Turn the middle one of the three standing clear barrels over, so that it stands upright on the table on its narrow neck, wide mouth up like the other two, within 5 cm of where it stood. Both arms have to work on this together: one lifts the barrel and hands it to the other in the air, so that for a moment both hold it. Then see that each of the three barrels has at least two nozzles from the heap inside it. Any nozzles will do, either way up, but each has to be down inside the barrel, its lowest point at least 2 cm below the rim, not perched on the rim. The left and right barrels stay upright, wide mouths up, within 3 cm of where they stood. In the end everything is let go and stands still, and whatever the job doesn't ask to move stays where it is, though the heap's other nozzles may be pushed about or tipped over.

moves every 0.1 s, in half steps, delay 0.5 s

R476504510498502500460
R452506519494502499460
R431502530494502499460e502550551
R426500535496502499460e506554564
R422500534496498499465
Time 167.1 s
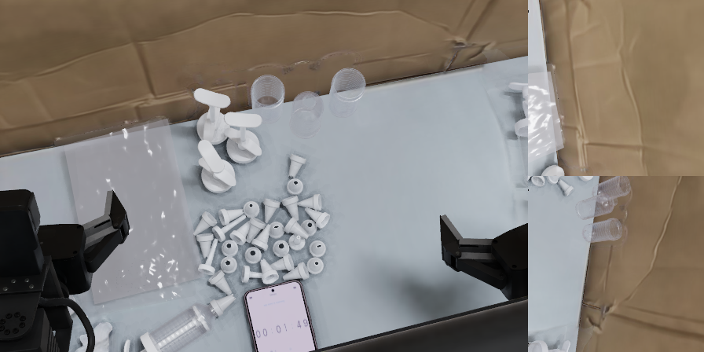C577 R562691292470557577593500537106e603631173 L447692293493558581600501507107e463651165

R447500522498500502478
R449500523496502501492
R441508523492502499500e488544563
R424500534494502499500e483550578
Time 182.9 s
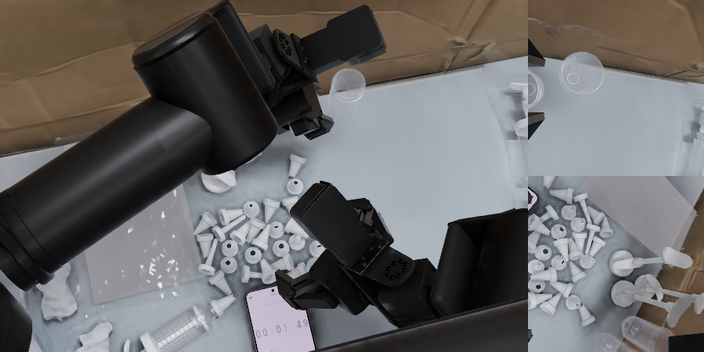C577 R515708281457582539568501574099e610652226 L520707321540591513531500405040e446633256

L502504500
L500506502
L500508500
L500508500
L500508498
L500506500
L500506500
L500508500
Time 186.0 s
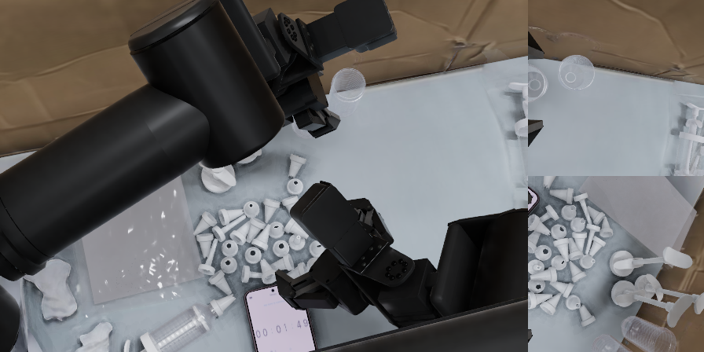C577 R515708281457582539568501574099e610652226 L520696320540591512531500405053e443630257

R495498536506508503488 L423496485
R496496530504506503488 L447496488
R497498538506508503488 L447496488
R494496554507512505488 L442494485
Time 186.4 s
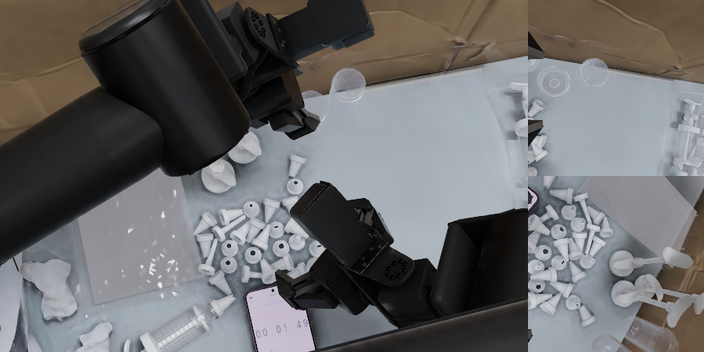C577 R515708281457582539568501574099e610652226 L512688316540591512530500405053e435627255

R494496564509516508488 L424496483
R495496546505512505488 L449498488
R495512536504508503488 L451498489
R493520535504506503488 L452496487
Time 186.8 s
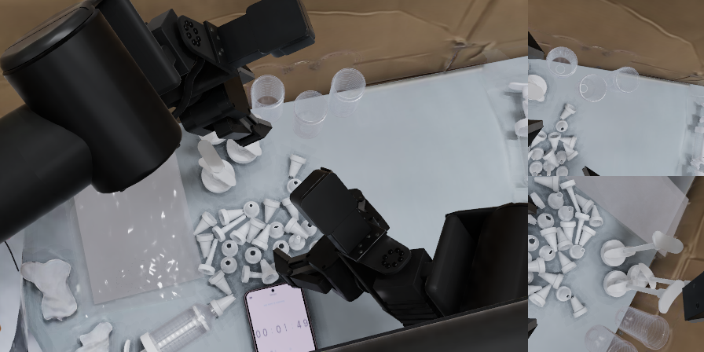C577 R514708286458580543571500571085e608653227 L499686314540591513530500405053e424624250

R494522531504506503488 L445498488
R493516525504504503488 L459498488
R494514519502504502488 L467498490
R495506513502502500488 L483498495
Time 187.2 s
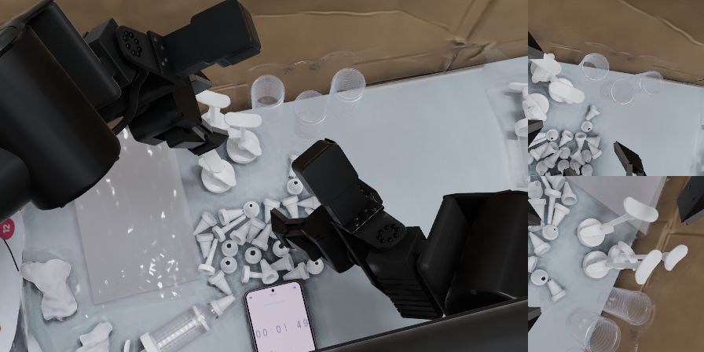C577 R513708295459576549577500564069e606654227 L488685311540591513530500405053e416621243

R497506507502500500488 L487498495
R495508505500500500488 L487498495
R497512504500500500488 L483498495
R497508504500500500488 L487498495
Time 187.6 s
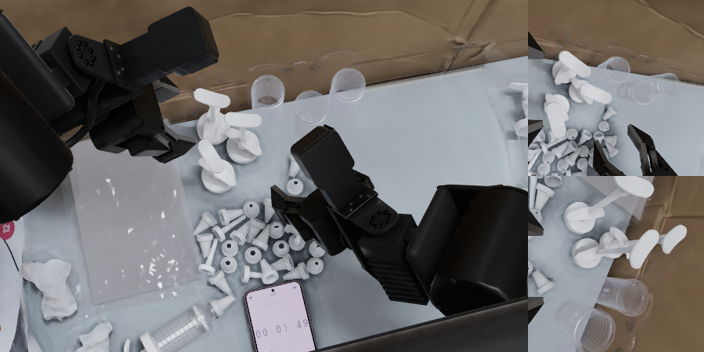C577 R512712301459575553579500561053e604655229 L479685309540591513530500405053e410619238

R497510504500500500491 L487498495
R497508504500500500495 L487498495
R495508503 L487498495
R497504504 L494498497
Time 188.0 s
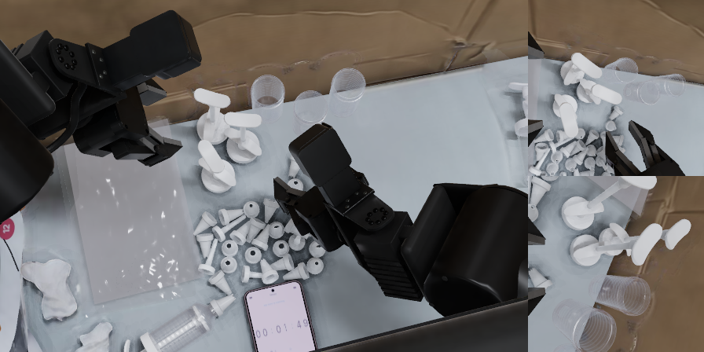C577 R512715302460574553579500561037e603655229 L476685309540591513531500405053e408618236

R497500504
R497498504
R497498504
R498496502
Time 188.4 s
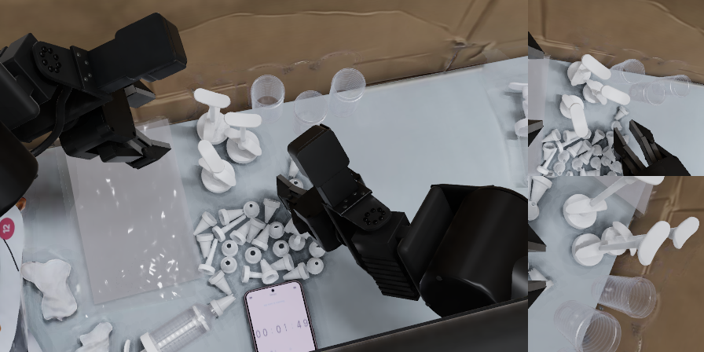C577 R512717302460575553579499561026e602655230 L472685308540591513531500405053e407617235

R498496502
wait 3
R500512502500500500494
R500524502500500500494
R500532502500500500495
R500532502
R500520500500500500489
R500508498500500500494
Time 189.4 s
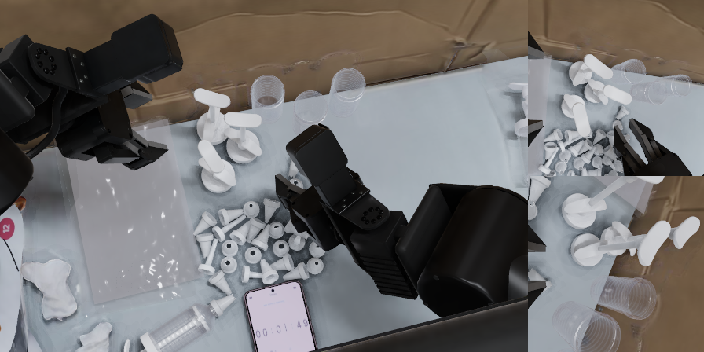C577 R511717303460574553579500561025e602655230 L472684308540591513530500405053e406617234

R500502500500500500490
R500502498500500500492
R500502498500500500494
R500502498500500500494
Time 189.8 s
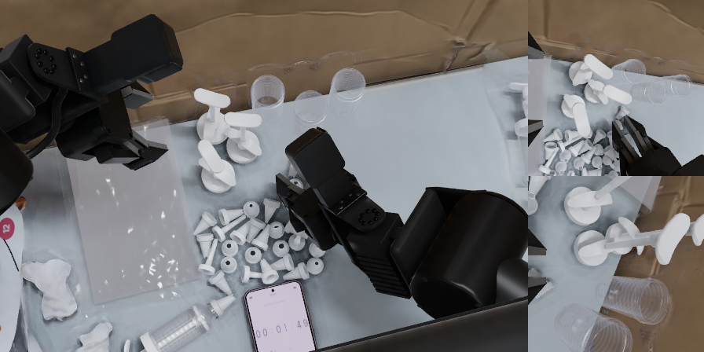C577 R511723303459574553579500561016e601656230 L472684308540591513530500405053e406617234

R502502498498500500495
R502502498498500500495
R500478500500500500504
R502454500
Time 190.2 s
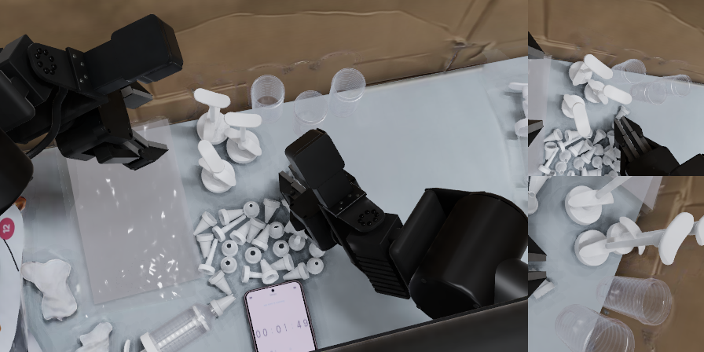C577 R511723303459574554579500561009e601656230 L472684308540591513530500405053e406617234

R513422515
R529406528500498500500
R544402547502494500500
R554404559504492499500
R558418572504494499500
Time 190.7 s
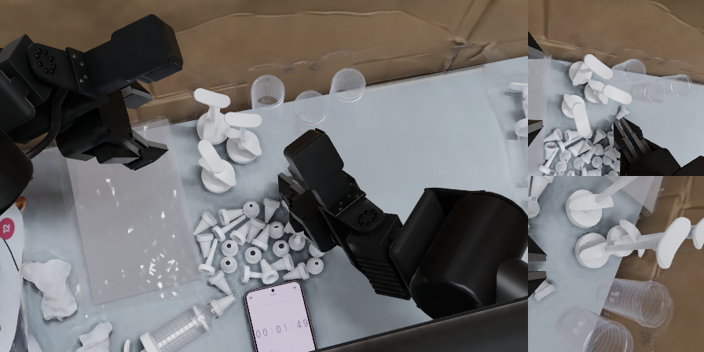C577 R510719303459574553579500561009e602655231 L472684308540591513530500405053e406617234

R552428581504496501500e522484547
R541458585504496499500e511486551
R526480578
R519496563
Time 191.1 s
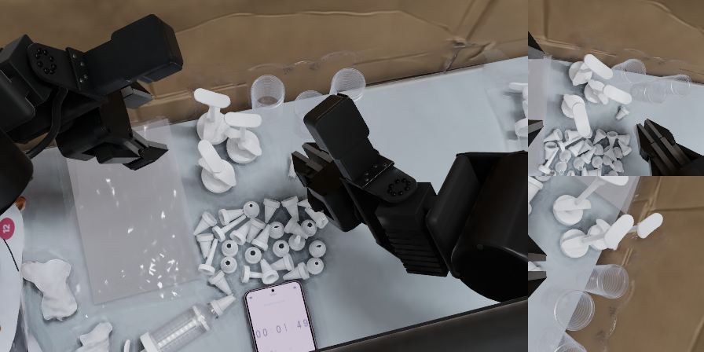C577 R518702308457575550576501565009e606653235 L472684308540591513530500405053e406617234

R512510545
R509520530
R507528518
R506518513
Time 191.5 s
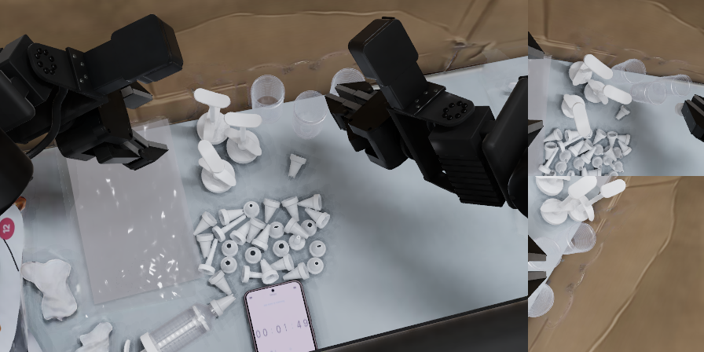C577 R524693321455574549574501567009e610651243 L472684308540591513530500405053e406617234

R503516507
R501514504
R502516500
R502514500
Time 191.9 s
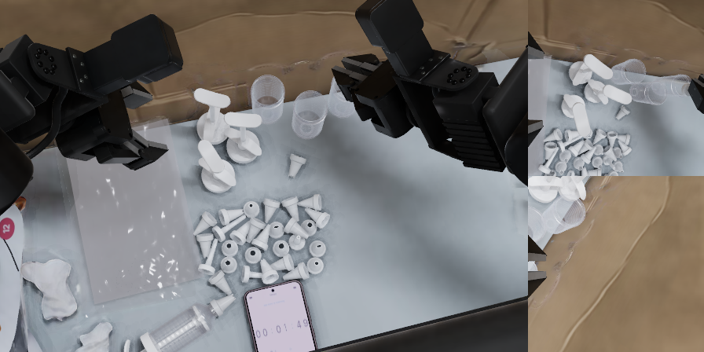C577 R526696329455574550574500567009e610649248 L472684308540591513530500405053e406617234

R502514500
R504516499
R504512499
R504506499
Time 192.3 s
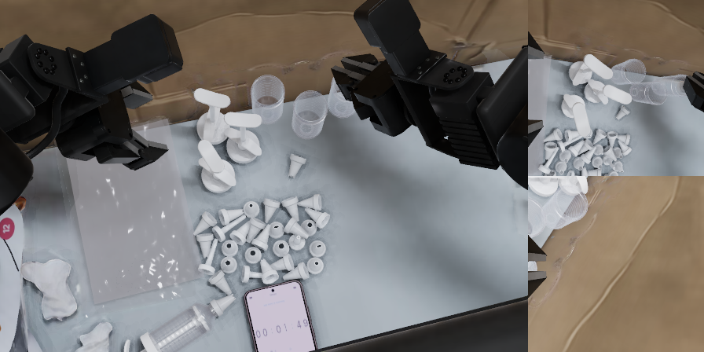C577 R526699330455574550574500567009e610649248 L472684308540591513530500405053e406617234

hold
hold
hold
R502500500500498500514
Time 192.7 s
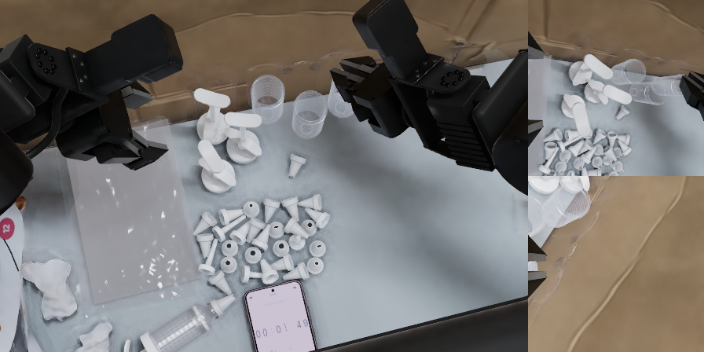C577 R526702330455574550574500567009e610649248 L472684308540591513530500405053e406617234

R500500500500498500507
hold
hold
hold
hold
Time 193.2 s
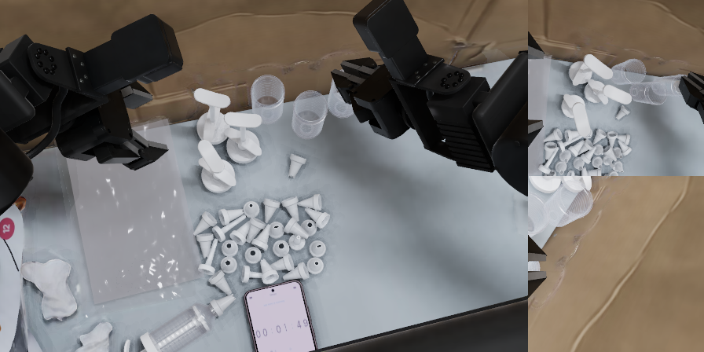C577 R526702330455574550574500567010e610649248 L472684308540591513530500405053e406617234

hold
R495478493
R488458486
R469466470502494502500
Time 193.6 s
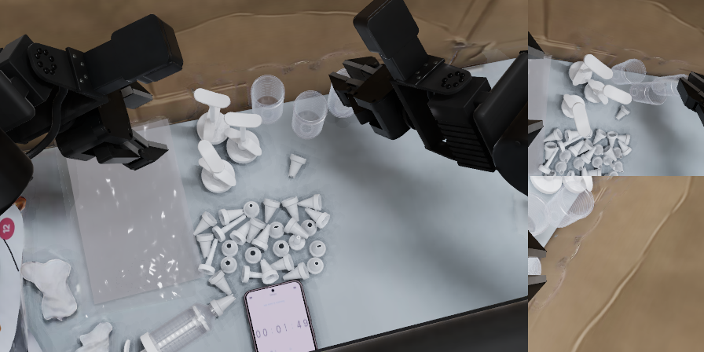C577 R527702330455574549574500568016e610649248 L472684308540591513530500405053e406617234

R454488451500492502500
R449504437498490502500
R462502456498492502500
R467510459500494500509
R458518451500494500509
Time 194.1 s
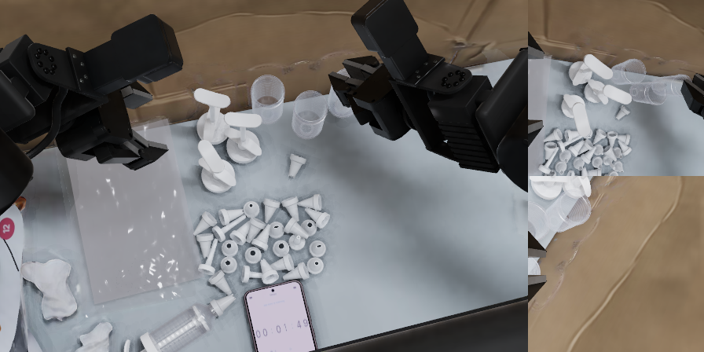C577 R524697328454574549573499569016e610649248 L472684308540591513530500405053e406617234

R447524437498492502507
R464516456500494502500
R465518459500494502500
R460524452500494502500
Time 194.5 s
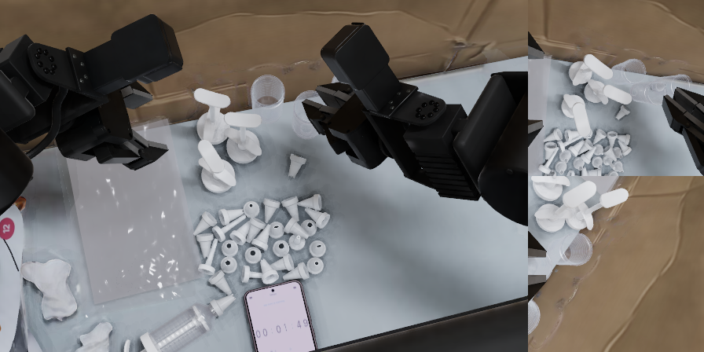C577 R517698319453574547570499572018e607651245 L472684308540591513530500405053e406617234

R451530438498492502500
R466522455498494500500
R470524464498496500500
R471528468498496500500
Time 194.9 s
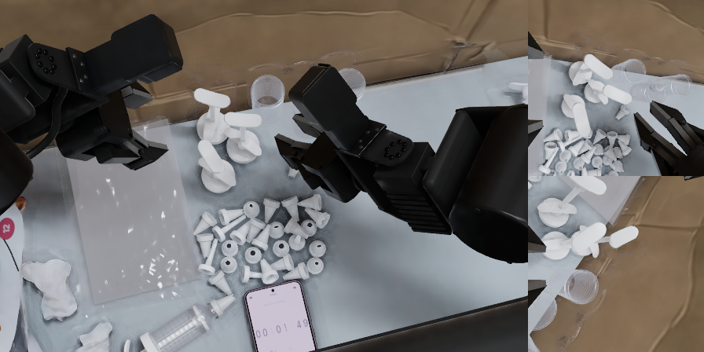C577 R510701311450574545567499575025e605653243 L472684308540591513530500405053e406617234

R469530461498494502500
R475524469
R481520472e487506483
R487520481
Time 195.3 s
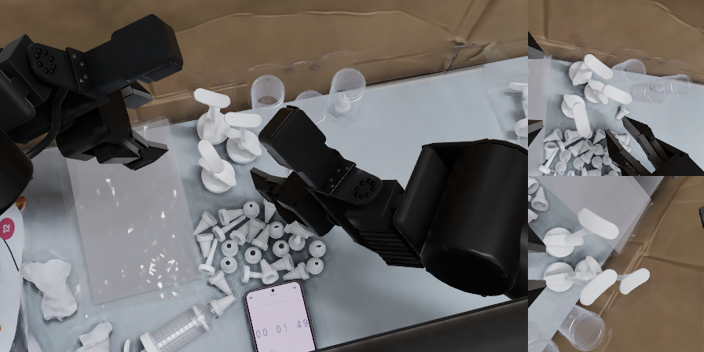C577 R503706302449574544563499577025e602654240 L472684308540591513530500405053e406617234

R492520488
R497518493
R495514493498498500500
R495514493
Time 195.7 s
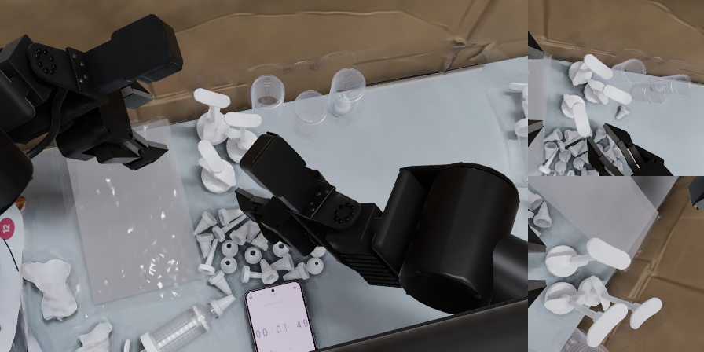C577 R498711297447574542562499579025e600655239 L472684308540591513530500405053e406617234

R494512497
R494512499
R494506497
R496500497
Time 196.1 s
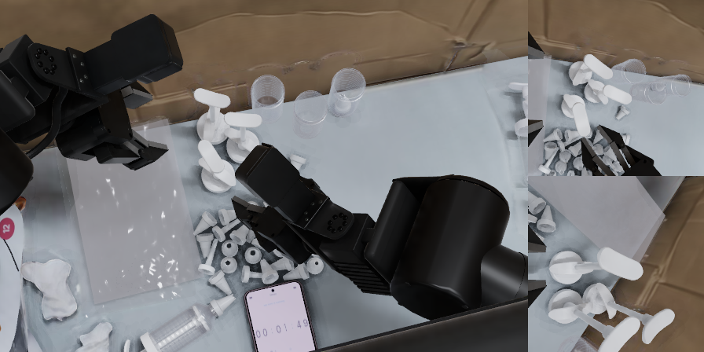C577 R497715295447574541561500579025e599656238 L472684308540591513530500405053e406617234

R496498499
hold
R496498499
R496498499
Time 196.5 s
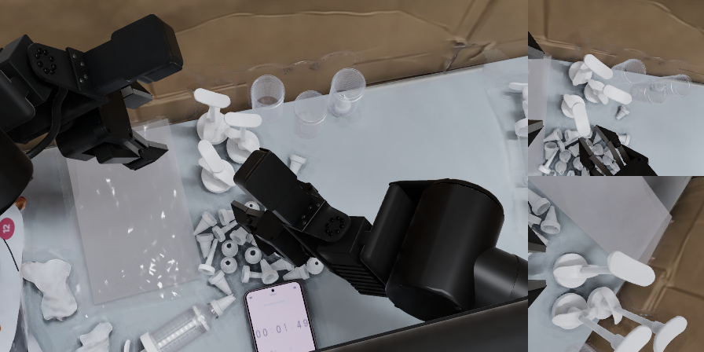C577 R497717295447575541561499579025e599656238 L472684308540591513530500405053e406617234

hold
hold
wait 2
R500512500500500500494
R498524500500500500494
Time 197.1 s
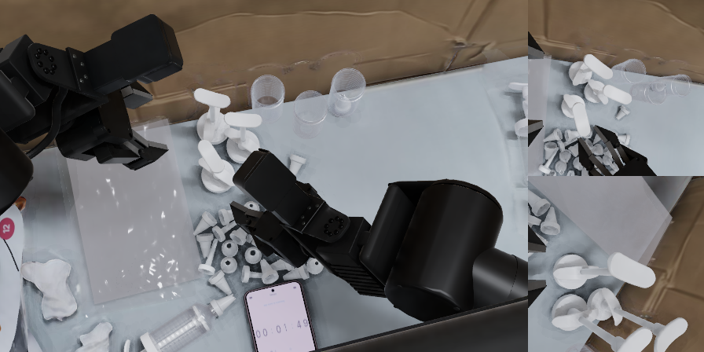C577 R497717295447574541561500579025e599656238 L472684308540591513530500405053e406617234

R500532498
R498532500
R500520500500500500489
R500506498500500500494
R500500500500500500491
R502502498500500500493
R502500498500500500493
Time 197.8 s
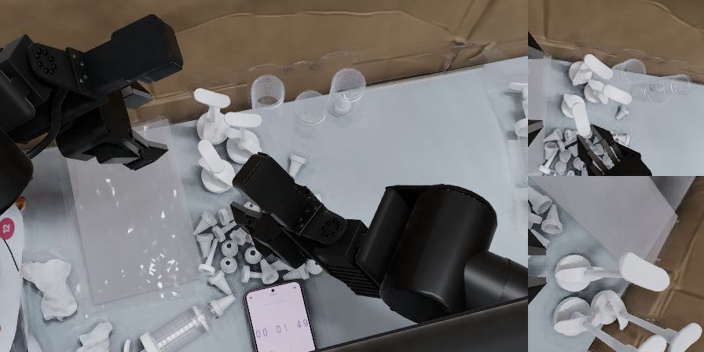C577 R496721295447574541561500579020e598656237 L472684308540591513530500405053e406617234

R502502498500500500494
R502502498500500500495
R502502498500500500495
R502476498500500500504
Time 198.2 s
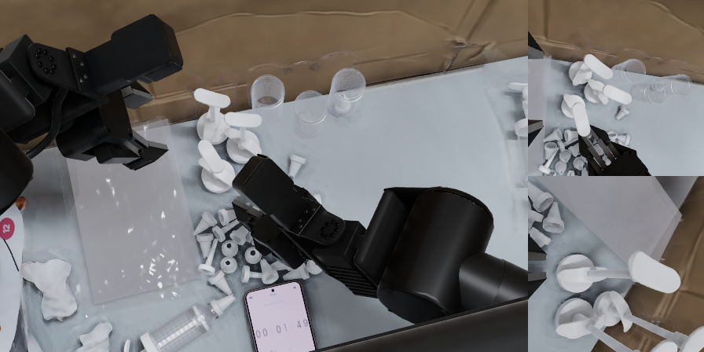C577 R496723295447574541561500579009e598656237 L472684308540591513530500405053e406617234

R500452500
R517426519500502500500
R536414535500506500500
R558418560504510501500
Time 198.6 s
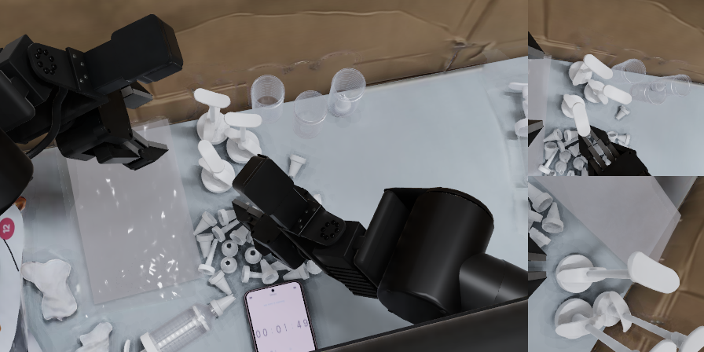C577 R496723295447574541561500579009e598656237 L472684308540591513530500405053e406617234

R569430566504512501500
R580440570502514500500
R578438570502514500500
R566452568502512500500e513492507
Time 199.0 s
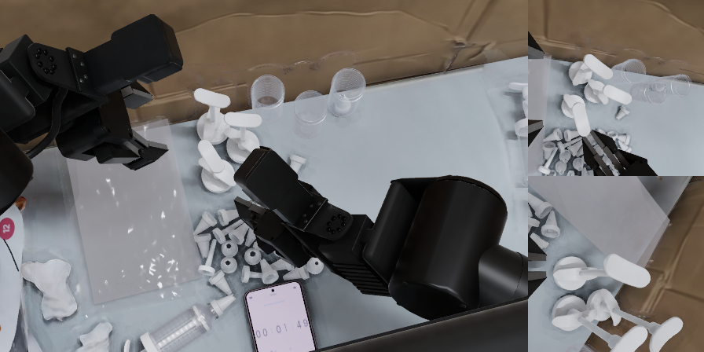C577 R498713295447575540561501579009e600655238 L472684308540591513530500405053e406617234

R553462563502510500500e506496511
R543472553500508500500
R533482559502506500500
R530494567502506500500
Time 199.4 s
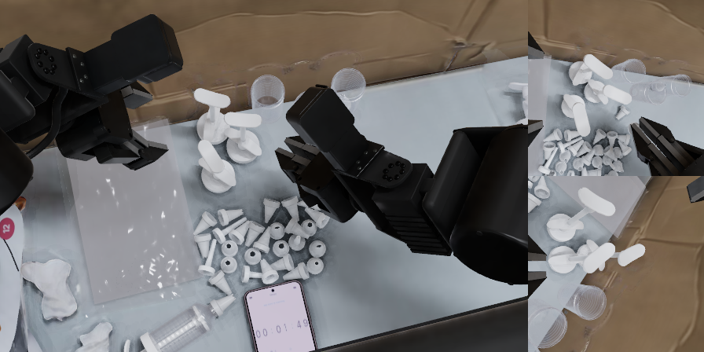C577 R512699307450574544567501574009e606653240 L472684308540591513530500405053e406617234

R527500560500506500500
R518510544
R510520531
R508526520
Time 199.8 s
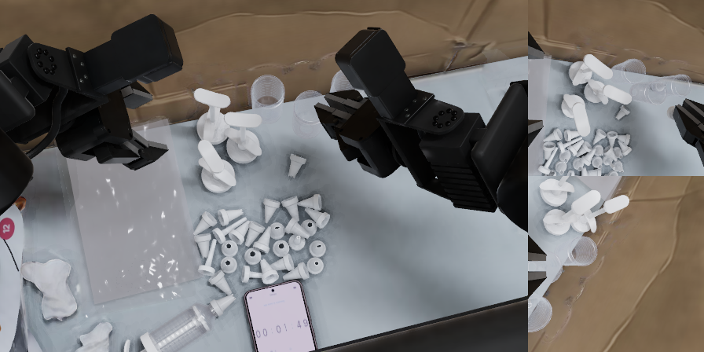C577 R521693318452574547571501570009e608651242 L472684308540591513530500405053e406617234

R506518513500502498500
R503514507
R499514504
R498514502
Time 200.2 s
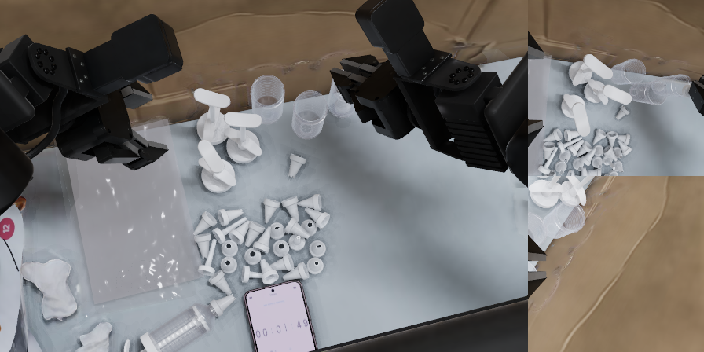C577 R526695328454574549573501568009e609650247 L472684308540591513530500405053e406617234

R498514500
R498514500
R498516498
R500512498
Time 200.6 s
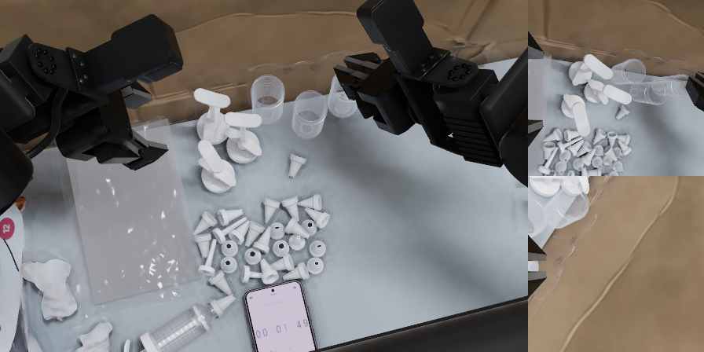C577 R527698330455574549574500568009e609650247 L472684308540591513530500405053e406617234

R500506498
hold
hold
hold
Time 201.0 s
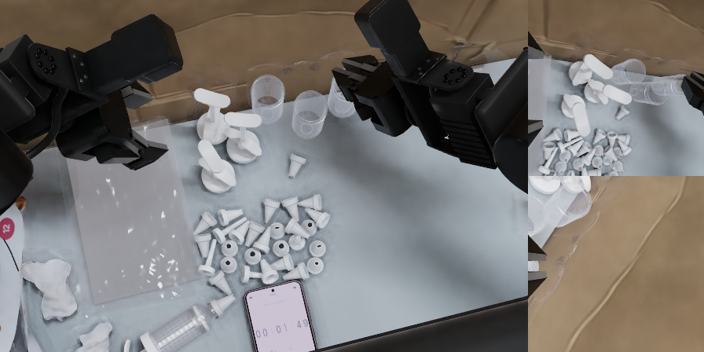C577 R527701330455574549574500568009e609650247 L472684308540591513530500405053e406617234

R500500502500500500514
R500500500500500500507
hold
hold
hold
